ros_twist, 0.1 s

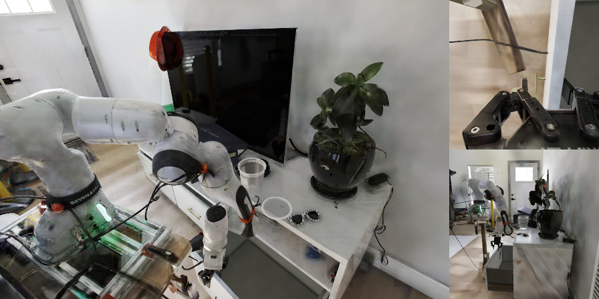R 159 -292 263, -17 7 -98, 93 -31 -18, 51. Camera -203 -629 1168, 73 45 -52, 48 -88 -9

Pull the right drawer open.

twist: {linear: {x: -0.001, y: 0.002, z: 0.005}, angular: {x: 0.00, y: 0.00, z: 0.00}}
gripper: {position: 0.050}
